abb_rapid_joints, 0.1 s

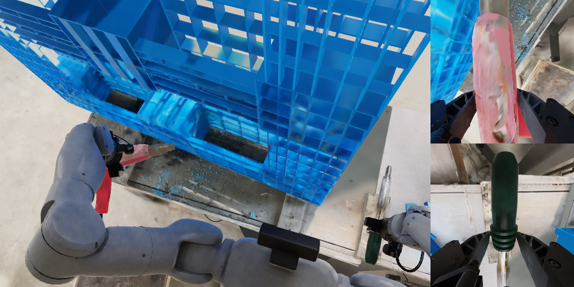R joints 83 -19 -114 -137 -39 -28 36, 229 -256 79, 9 17 -98, 5 98 17, 42. L joints 74 58 -33 -111 -44 -1 -44, 191 571 246, 14 21 -97, -86 -46 -22, 53. Camera -2 12 1179, 32 26 -91, 30 -94 -16
T_ROB_R: MoveAbsJ [83.3,-19.3,-114.5,-137.2,-38.7,-28.1,35.6], vmax, fine, tool0;
T_ROB_R: g_MoveTo 42.2;
T_ROB_L: MoveAbsJ [73.7,57.8,-33.4,-110.6,-44.4,-0.5,-43.9], vmax, fine, tool0;
T_ROB_L: g_MoveTo 53.2;

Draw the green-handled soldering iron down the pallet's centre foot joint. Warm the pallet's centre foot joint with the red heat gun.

T_ROB_R: g_MoveTo 0.0;
T_ROB_L: MoveAbsJ [69.0,69.6,-33.0,-106.8,-56.4,-0.6,-51.7], vmax, fine, tool0;
T_ROB_L: g_MoveTo 12.3;
